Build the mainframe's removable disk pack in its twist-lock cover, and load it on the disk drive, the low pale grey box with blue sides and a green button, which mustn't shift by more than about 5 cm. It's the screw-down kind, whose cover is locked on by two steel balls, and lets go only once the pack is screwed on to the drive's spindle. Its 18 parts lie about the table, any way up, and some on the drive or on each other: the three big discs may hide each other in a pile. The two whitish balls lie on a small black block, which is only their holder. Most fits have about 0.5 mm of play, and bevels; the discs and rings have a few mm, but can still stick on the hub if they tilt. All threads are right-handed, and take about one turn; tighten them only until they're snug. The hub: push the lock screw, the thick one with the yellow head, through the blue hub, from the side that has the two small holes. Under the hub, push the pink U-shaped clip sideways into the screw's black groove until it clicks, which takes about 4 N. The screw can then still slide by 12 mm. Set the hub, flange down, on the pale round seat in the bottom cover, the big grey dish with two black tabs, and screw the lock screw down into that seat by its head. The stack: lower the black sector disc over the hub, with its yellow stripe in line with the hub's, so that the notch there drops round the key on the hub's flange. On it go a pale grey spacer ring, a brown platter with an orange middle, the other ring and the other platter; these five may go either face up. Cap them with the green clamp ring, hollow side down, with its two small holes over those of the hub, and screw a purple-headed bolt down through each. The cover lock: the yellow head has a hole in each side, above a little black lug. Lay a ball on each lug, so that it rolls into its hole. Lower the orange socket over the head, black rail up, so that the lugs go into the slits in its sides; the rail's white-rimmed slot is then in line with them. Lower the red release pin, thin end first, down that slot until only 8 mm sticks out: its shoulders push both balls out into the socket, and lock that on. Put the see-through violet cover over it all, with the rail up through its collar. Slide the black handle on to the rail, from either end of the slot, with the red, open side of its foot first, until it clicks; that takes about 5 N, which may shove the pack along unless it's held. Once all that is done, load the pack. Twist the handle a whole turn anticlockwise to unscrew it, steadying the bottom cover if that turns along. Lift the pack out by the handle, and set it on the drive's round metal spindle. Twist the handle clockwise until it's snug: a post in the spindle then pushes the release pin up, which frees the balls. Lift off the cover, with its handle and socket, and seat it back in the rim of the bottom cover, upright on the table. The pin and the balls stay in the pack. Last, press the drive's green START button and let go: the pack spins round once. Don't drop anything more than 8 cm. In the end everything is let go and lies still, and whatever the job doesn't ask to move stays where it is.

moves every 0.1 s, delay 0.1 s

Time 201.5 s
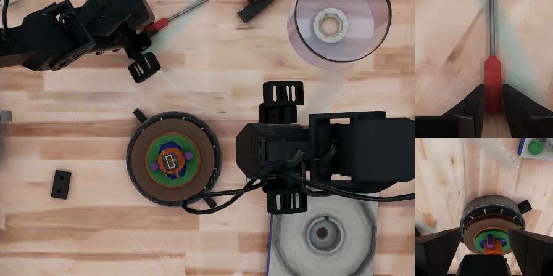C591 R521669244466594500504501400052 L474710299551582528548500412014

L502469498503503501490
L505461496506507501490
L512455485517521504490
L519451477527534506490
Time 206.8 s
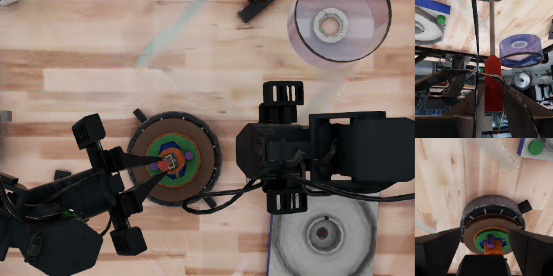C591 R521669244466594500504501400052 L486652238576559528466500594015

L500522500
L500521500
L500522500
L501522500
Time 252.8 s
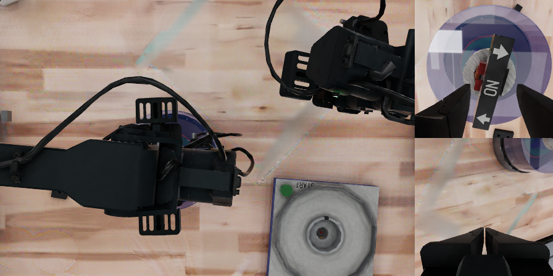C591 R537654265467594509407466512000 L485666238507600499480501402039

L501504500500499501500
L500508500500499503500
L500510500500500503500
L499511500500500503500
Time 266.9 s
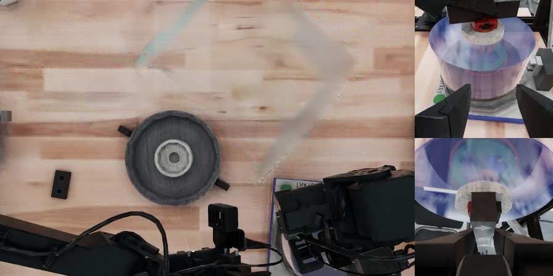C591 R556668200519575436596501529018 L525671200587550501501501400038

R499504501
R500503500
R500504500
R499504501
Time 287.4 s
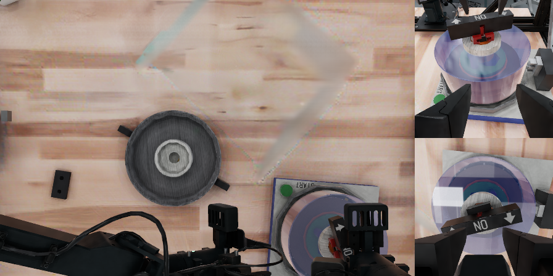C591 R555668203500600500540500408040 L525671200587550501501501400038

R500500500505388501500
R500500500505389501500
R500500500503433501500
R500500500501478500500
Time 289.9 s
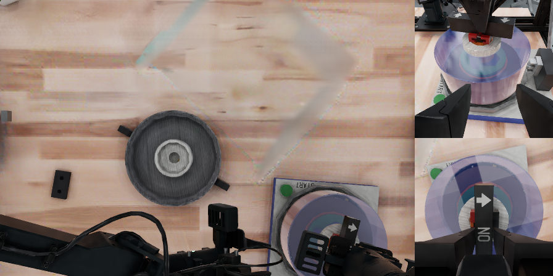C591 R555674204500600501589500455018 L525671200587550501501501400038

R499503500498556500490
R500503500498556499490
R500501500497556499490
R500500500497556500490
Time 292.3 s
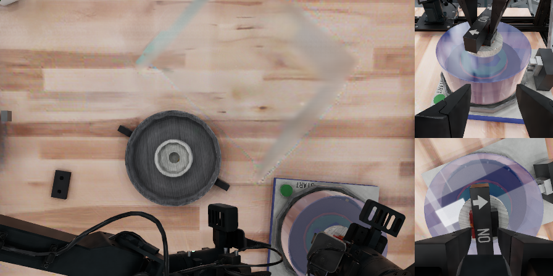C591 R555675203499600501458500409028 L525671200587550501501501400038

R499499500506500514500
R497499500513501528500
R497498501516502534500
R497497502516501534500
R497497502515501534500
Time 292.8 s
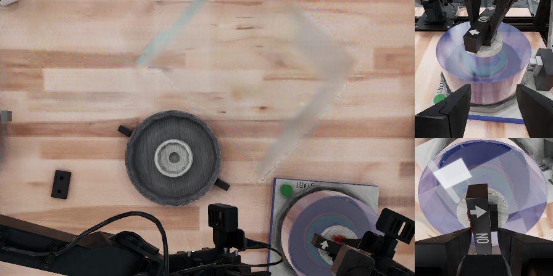C591 R553674204459589520458500409028 L525671200587550501501501400038

R497496502515501535500
R498497502509501521500
R499498501503501507500
R500501501500500499473
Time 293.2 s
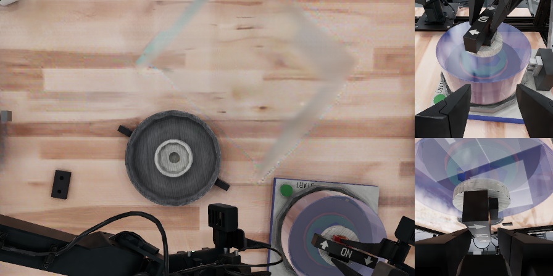C591 R552673204434569530458500409028 L525671200587550501501501400038

R500500500500500500473
R500500500500500500484
R500501500500500500483
R500500500500500500483
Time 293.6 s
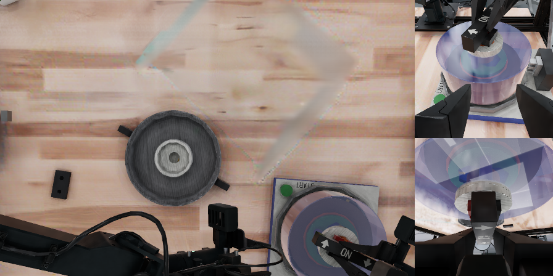C591 R552673204434569530458500409018 L525671200587550501501501400038

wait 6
R500498500
R500497500
R500496500
R500494500
R500494500
R500493499
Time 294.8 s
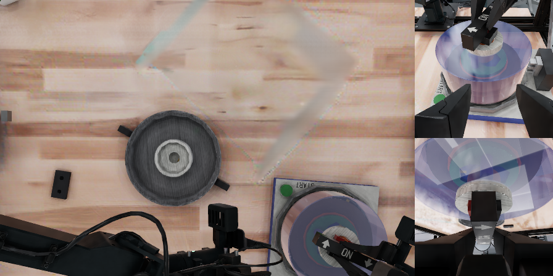C591 R552672204434569531458501409018 L525671200587550501501501400038

R500494500
R500494500
R500494500
R500494500
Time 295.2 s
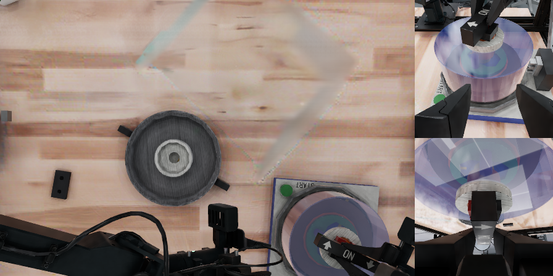C591 R552670204434569531458500409018 L525671200587550501501501400038

R499493500
R500495500
R500496500
hold
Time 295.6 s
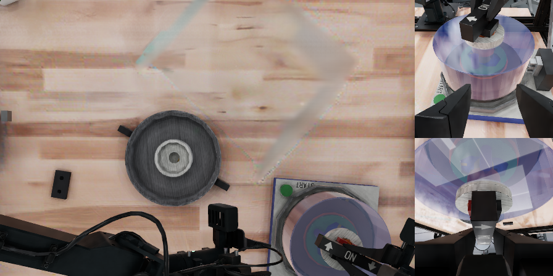C591 R552669204434569531458500409018 L525671200587550501501501400038

hold
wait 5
R500491501 L488498503499497502500
R500482500 L476496506497495505500
R500477500 L460493512496492508500
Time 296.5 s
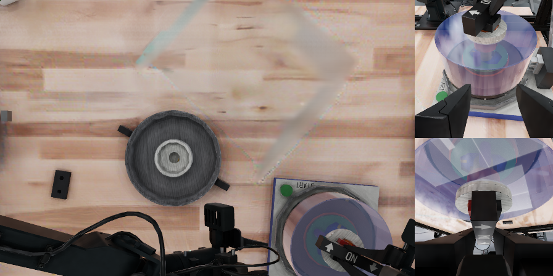C591 R552665204434569530458500409018 L520670201585552503504499400038

R501477500 L450491517496490510500
R501477501 L442493522497488510500
R501476501 L440493524497487509500
R500476501 L439495528499487508500
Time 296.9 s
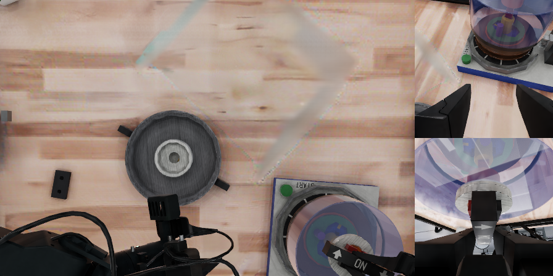C591 R553656204434569530458500409018 L499666209577563514520496402038

R500477501 L440495529499488508500
R500478500 L442498531500488506500
R500477500 L444499531501489505500
R496476498 L455499526501491504500
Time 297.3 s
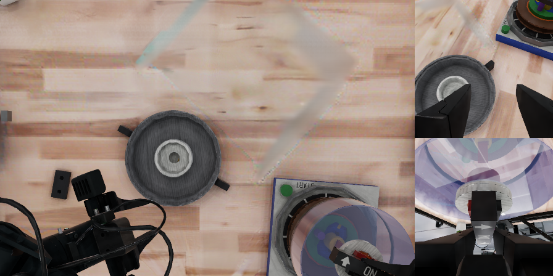C591 R552646204434569530458500409018 L475664221568569526537499407038

R492475495 L465499522501493503500
R470480491500502500490 L482499512501496501500
R451486489500504500490 L494500504
R439494502501506500490
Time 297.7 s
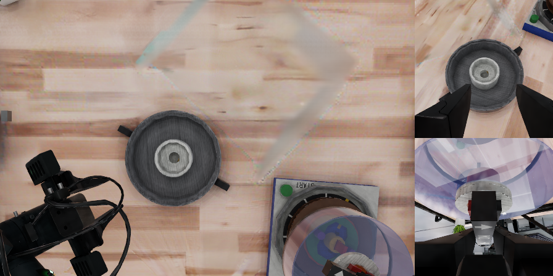C591 R541638201435569532455500410018 L466664227564570531543500410038

R437496514500505500490
R446503536501505500490
R457508549501504500490
R465516555501503499490
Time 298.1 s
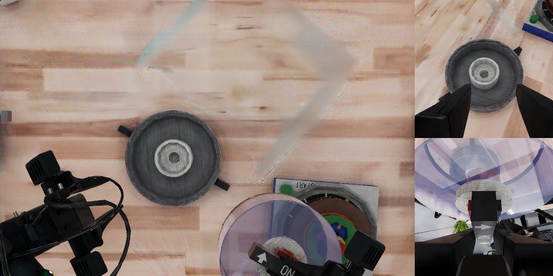C591 R519640213438569537449500414018 L466664226564570531543501410038

R468522556
R459526546
R450527534500499500490
R445530525500497500490
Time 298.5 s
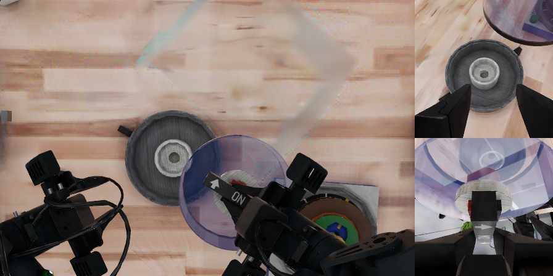C591 R503650232439570537448501414018 L466664227564570531543501410038

R443532521501496500490
R452532515501497500490
R462531510500497500490
R480528504
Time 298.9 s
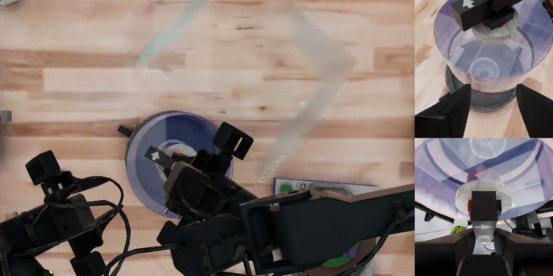C591 R484664239438570535452501412018 L466664227564570531543501410038

R492525502
R499514500
R500504499
hold
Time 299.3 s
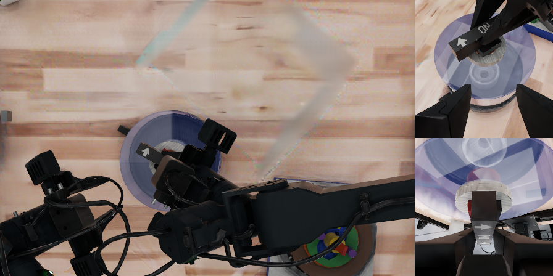C591 R483670239438571534453501412018 L466664227564570531543501410038

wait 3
R499500500500501501490
R499501500501501502490
R499504500
R500505500
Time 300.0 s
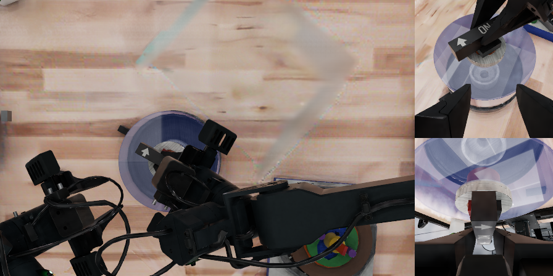C591 R482671239437569535452501412018 L466664227564570531543501410038

R500504500
R500505500
R500504500
R500505500
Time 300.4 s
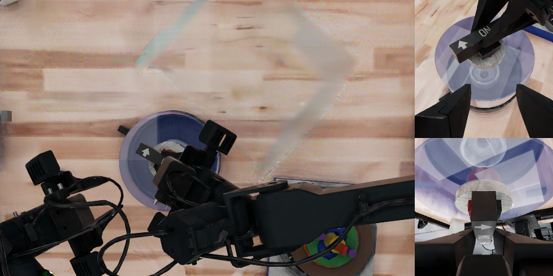C591 R482672239437569535452501412018 L466664227564570531543501410038

R500505500
R500504500
R500504500
R500503500
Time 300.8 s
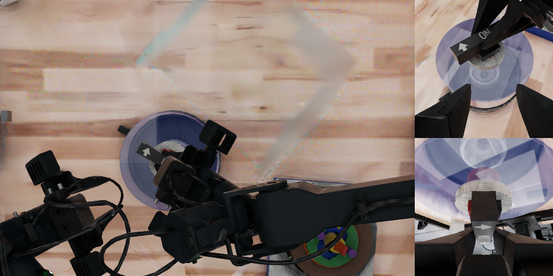C591 R482673239437569535452501412018 L466664227564570531543501410038

R500502500
R500502500
hold
hold
hold
R500502500
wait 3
R500500500499500500516
R500501500500500500516
R500500499500500500514
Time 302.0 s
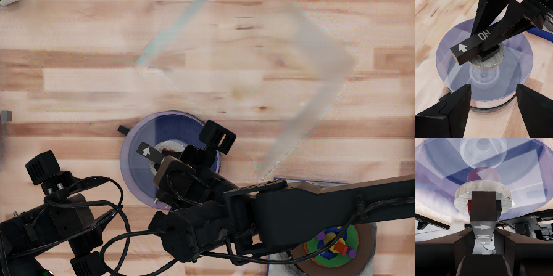C591 R482673239437569535452500412031 L466664227564570531543501410038

hold
hold
hold
hold
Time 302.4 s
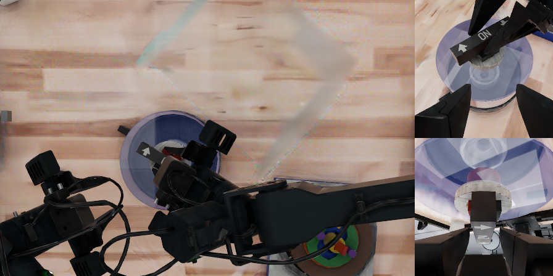C591 R482673239437569535452501412033 L466664227564570531543501410038

R502491499
R504482498
R506475497
R507472498
R523474492493500499493
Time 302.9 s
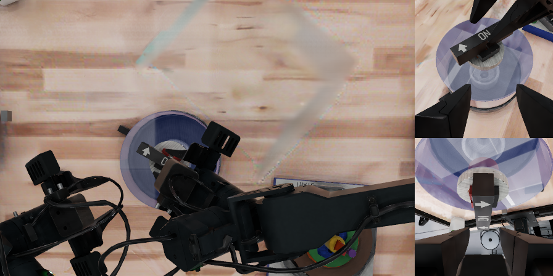C591 R484665238437569535452501412033 L466664227564570531543501410038

R538477487486500497493
R552501482480500492486
R559522480477501487489
R560538480479503481486
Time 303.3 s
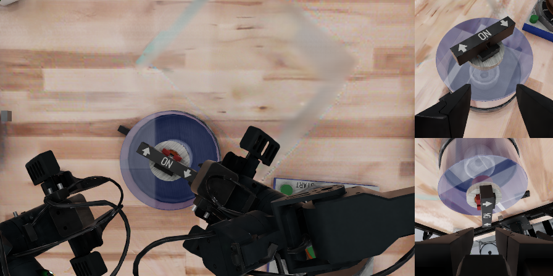C591 R503663232445582518450485415018 L466664227564570531543501410038

R558542482483504477491
R556545485487506473488
R555546486489507471493
R547549489492508474500
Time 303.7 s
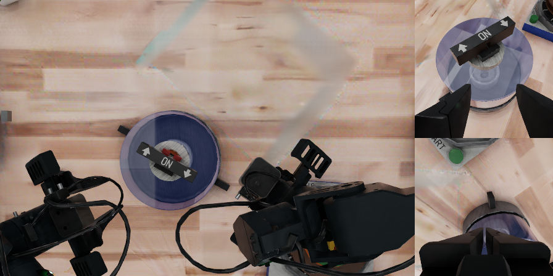C591 R527679226478598504437489423000 L466664227564570531543501410038

R539551491495507477500
R521543495498504486500
R508535497499501494500
R500519499
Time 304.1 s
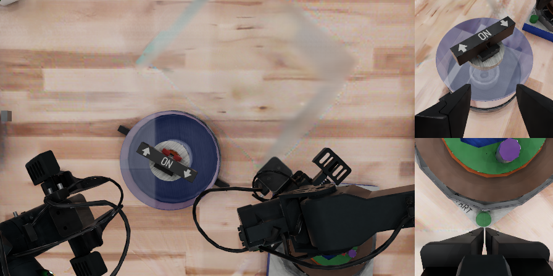C591 R537696223499600500431500428000 L466664227564570531543501410038

R500507500
hold
hold
hold
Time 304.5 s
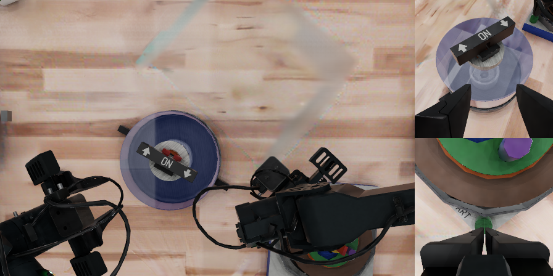C591 R537698223500600500431500428000 L466664227564570531543501410038

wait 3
R500503500
R499507501
R499508500
R499508500
R500507500
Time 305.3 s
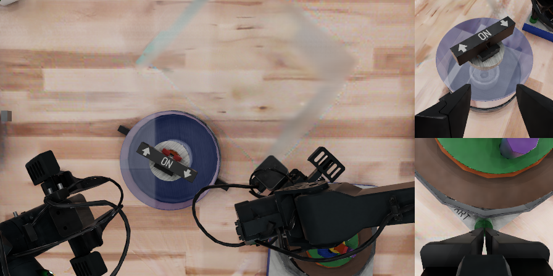C591 R537701224499600500431500428000 L466664227564570531543501410038

R500507500
R500504500
R501502500
R501492501
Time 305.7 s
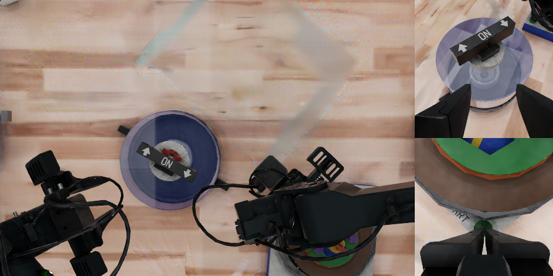C591 R537702224499600500431500428000 L466664227564570531543501410038

R501481500
R500485500
R500495500
hold
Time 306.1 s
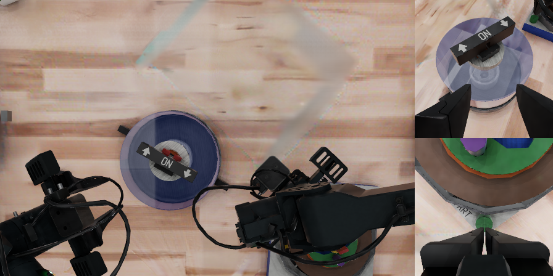C591 R537697224500600500431500428000 L466664227564570531543501410038

hold
hold
hold
hold
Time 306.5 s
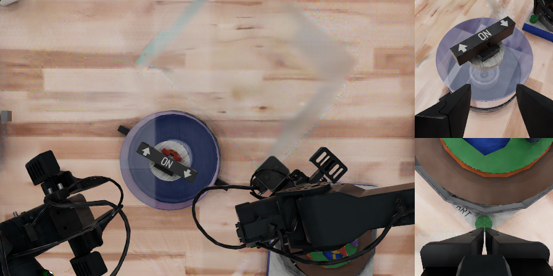C591 R537697224500600500431500428000 L466664227564570531543501410038

hold
hold
hold
hold
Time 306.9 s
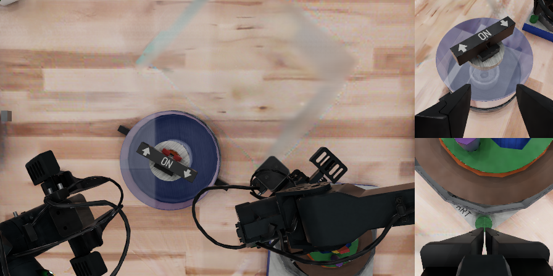C591 R537697224500600500431500428000 L466664227564570531543501410038

hold
hold
hold
hold
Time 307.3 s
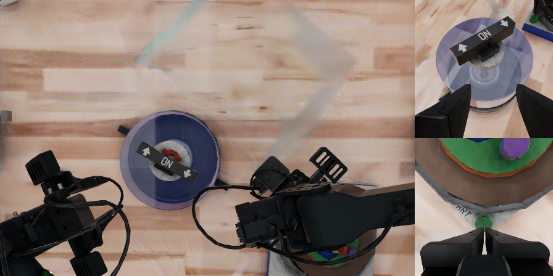C591 R537697224500600500431500428000 L466664227564570531543501410038

hold
R500491500
R500482500
R501474500500500501514
R501472500500500500507
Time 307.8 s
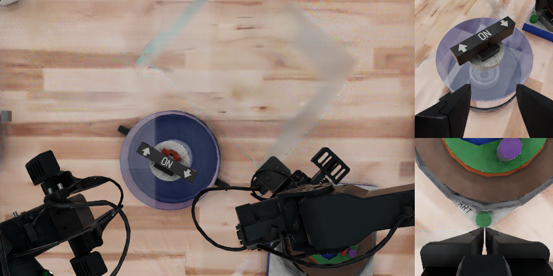C591 R537692224500600500431500428003 L466664227564570531543501410038

R506473498500499500519
R512477495500497500513
R517481492499496501526
R520484492500495501518
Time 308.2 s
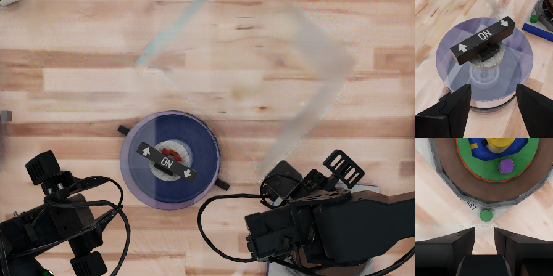C591 R541682222500600500433500426028 L466664227564570531543501410038

R523482493500494500513
R525477494500494500500
R515485497500497500500
R504495499
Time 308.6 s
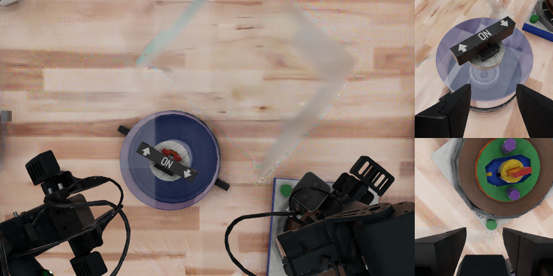C591 R550675220500600500438500421040 L466664227564570531543501410038

hold
hold
hold
hold
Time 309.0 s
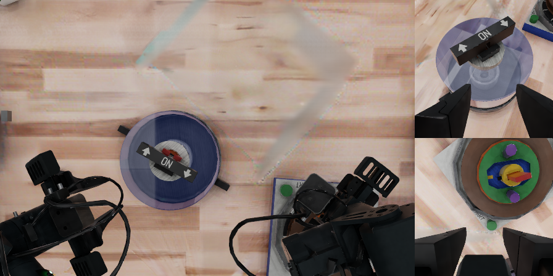C591 R549675220499600500438499421040 L466664227564570531543501410038

hold
hold
hold
hold
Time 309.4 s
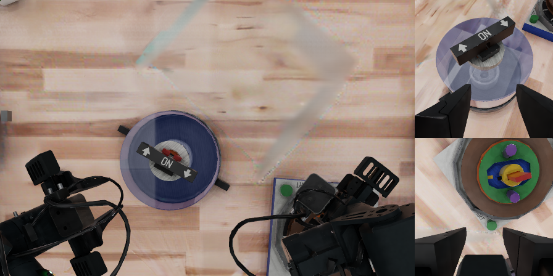C591 R549675220499600500438499421040 L466664227564570531543501410038

hold
hold
hold
hold
